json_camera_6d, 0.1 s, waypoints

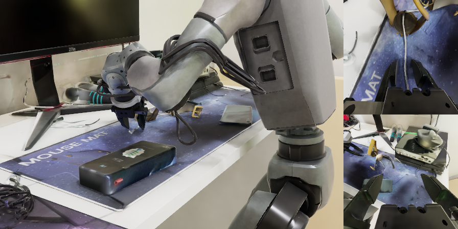R 201 -202 1090, -79 54 28, 19 -23 96, 82. L -83 25 901, 14 65 75, 98 4 -22, 30. Camera 278, 0 -96 -27
{"right": {"position": [0.201, -0.202, 1.090], "rotation": [-0.584, -0.808, -0.077, 0.186, -0.226, 0.956], "gripper": 0.082}, "left": {"position": [-0.083, 0.025, 0.901], "rotation": [0.171, -0.763, 0.624, 0.976, 0.043, -0.215], "gripper": 0.030}}

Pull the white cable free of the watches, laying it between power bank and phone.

{"right": {"position": [0.201, -0.202, 1.090], "rotation": [-0.584, -0.808, -0.077, 0.187, -0.226, 0.956], "gripper": 0.082}, "left": {"position": [-0.080, 0.029, 0.907], "rotation": [0.165, -0.768, 0.619, 0.976, 0.038, -0.214], "gripper": 0.030}}
